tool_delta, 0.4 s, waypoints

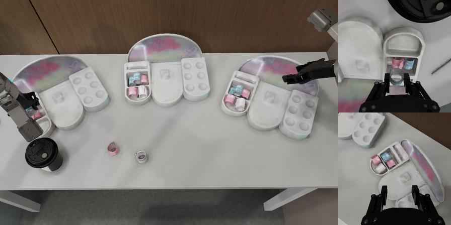R 319 604 429, -34 82 46, 81 1 58, 45. L -424 739 397, -9 98 19, -82 4 -57, 26. Camera 833, -1 89 46, 100 1 0

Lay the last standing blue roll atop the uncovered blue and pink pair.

R500501500500500500501 L481518507497494508490
